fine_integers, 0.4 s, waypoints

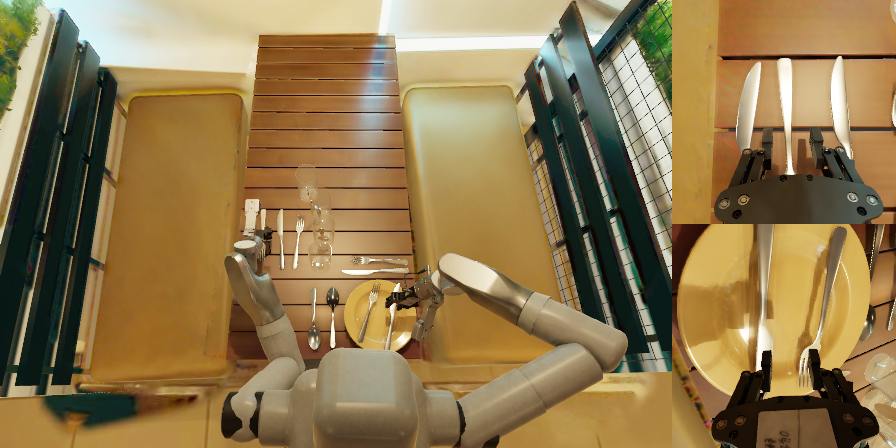R 286 -127 97, -15 42 -89, 7 91 42, 32. L 528 312 54, 64 5 -77, 6 -100 -2, 33. Camera 68 54 1231, 39 0 -92, 4 -100 1
28559,-12733,9696,-602,-29107,-6444,3232,52752,31178,5409,-29165,-782,-10623,3303

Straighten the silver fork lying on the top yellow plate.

26379,-5992,9644,-3559,-29470,-1453,3204,52741,31164,5393,-29169,-776,-10615,3296
